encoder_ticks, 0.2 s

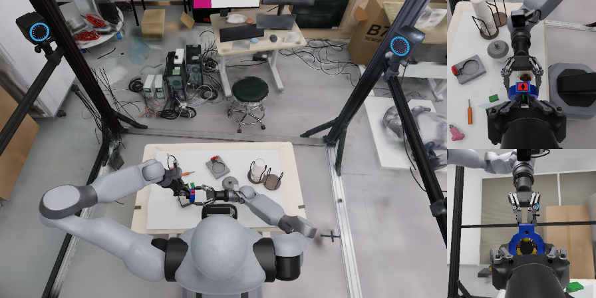R joints -33 64 -32 75 49 26 -59, 361 153 200, -9 98 20, 100 9 0, 76. L joints -77 -30 125 -120 -59 26 37, 358 165 234, 3 -39 -92, -100 -9 0, 15. Camera -157 -11 1459, 54 0 -84, -1 -100 0
1671,2780,1680,2901,2602,2340,1378,76,1169,1702,3465,683,1374,2344,2469,15

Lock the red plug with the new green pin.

1671,2780,1680,2899,2602,2340,1376,35,1160,1710,3471,684,1382,2338,2477,15
